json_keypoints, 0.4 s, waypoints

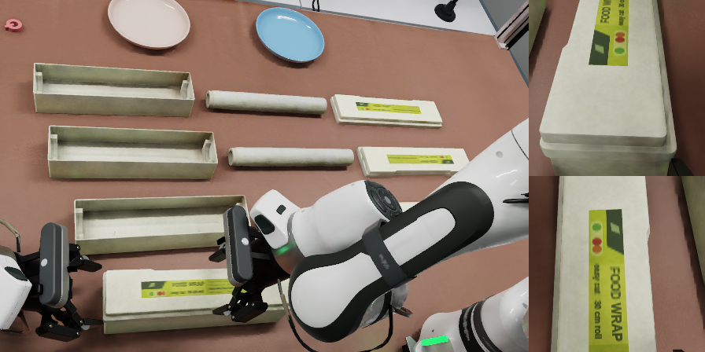R 139 -41 99, 2 43 -90, 100 -5 0, 88. L 150 145 52, 1 -77 -63, -100 -1 0, 89. Camera -113 183 892, 48 -36 -80, -17 -93 32
{"right": {"points": [136.8, -92.9, 207.3, 85.1, -38.5, 99.2, 193.2, -44.0, 98.9]}, "left": {"points": [149.8, 237.4, 128.6, 96.0, 144.3, 52.5, 205.0, 145.1, 52.3]}}

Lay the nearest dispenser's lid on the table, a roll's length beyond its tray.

{"right": {"points": [137.0, -85.8, 194.6, 84.7, -32.2, 86.3, 193.2, -36.2, 86.3]}, "left": {"points": [146.0, 235.4, 119.7, 89.3, 144.6, 42.8, 198.3, 142.1, 42.7]}}
